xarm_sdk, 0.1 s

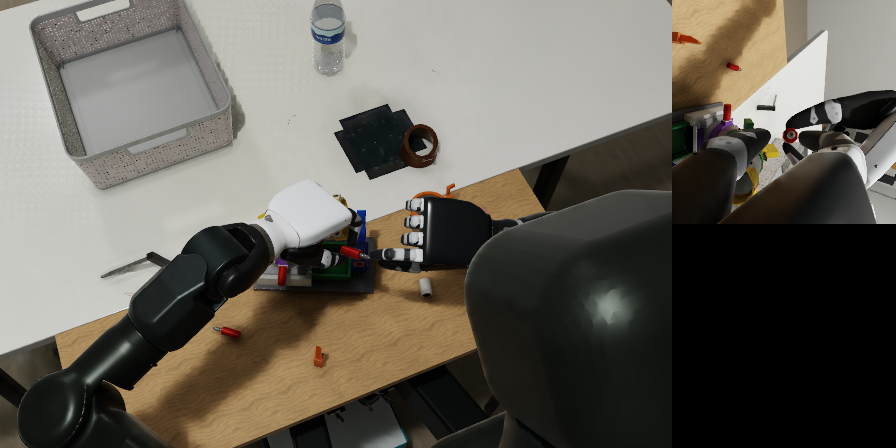R 355 -21 256, 27 84 -47, 7 47 88, 21, tips -21 54 216, -14 92 210, -21 60 145, -42 70 137, -64 81 133. L 384 6 240, -34 -48 -81, 61 -77 19, 12, tips 25 101 183, 18 136 181, 26 99 132, 45 106 120, 66 117 112. Camera -4 184 1107, 44 -18 -88, -38 -93 0
right.set_servo_cartesian([354.5, -20.9, 255.7, 118.0, 3.8, 164.0])
right.set_gripper_position(173)
right.move_thumb(-21.3, 54.5, 216.1)
right.move_index(-14.4, 91.9, 210.0)
right.move_middle(-21.0, 59.8, 145.1)
right.move_ring(-41.8, 69.9, 136.5)
right.move_little(-63.9, 80.8, 133.4)
left.set_servo_cartesian([384.4, 6.3, 240.3, 166.5, 33.4, 31.0])
left.set_gripper_position(95)
left.move_thumb(24.6, 101.3, 182.5)
left.move_index(17.8, 135.7, 180.8)
left.move_middle(26.1, 98.6, 132.1)
left.move_ring(45.3, 106.1, 119.6)
left.move_little(66.2, 116.6, 111.9)

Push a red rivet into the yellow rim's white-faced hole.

right.set_servo_cartesian([357.1, -16.5, 254.3, 118.6, 3.7, 164.0])
right.set_gripper_position(232)
right.move_index(-14.4, 91.8, 210.0)
left.set_servo_cartesian([384.9, 8.5, 240.4, 166.5, 33.3, 31.0])
left.set_gripper_position(0)
left.move_thumb(24.6, 101.1, 182.6)
